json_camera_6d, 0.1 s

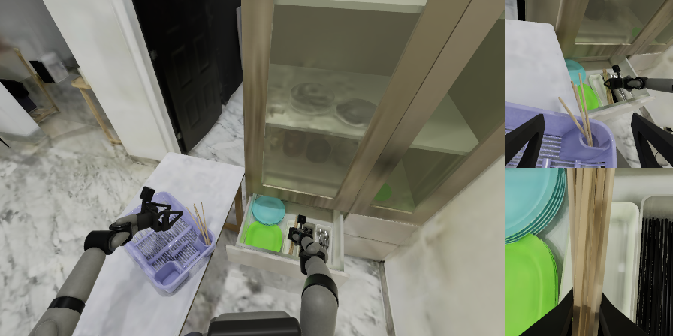R 241 378 1331, -7 14 99, 96 26 3, 14. L -284 155 832, 66 -16 73, 75 18 -64, 75. Camera 986, 0 -67 -74
{"right": {"position": [0.241, 0.378, 1.331], "rotation": [0.254, -0.956, 0.149, 0.965, 0.261, 0.028], "gripper": 0.014}, "left": {"position": [-0.284, 0.155, 0.832], "rotation": [0.030, -0.972, -0.233, 0.750, 0.176, -0.638], "gripper": 0.075}}

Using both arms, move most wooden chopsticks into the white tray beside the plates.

{"right": {"position": [0.241, 0.379, 1.331], "rotation": [0.254, -0.955, 0.150, 0.965, 0.261, 0.025], "gripper": 0.000}, "left": {"position": [-0.284, 0.155, 0.832], "rotation": [0.031, -0.972, -0.232, 0.749, 0.176, -0.638], "gripper": 0.075}}
